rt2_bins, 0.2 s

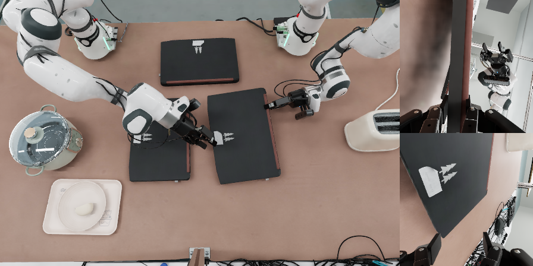R 584 54 159, 39 73 -56, 9 58 81, 64. L 389 308 90, 25 -97 -6, 25 1 97, 28. Camera 854 30 1052, -34 -1 -94, 1 100 -2

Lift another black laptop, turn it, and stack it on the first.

0 127 131 112 129 129 128 70 128 128 128 128 128 128 255
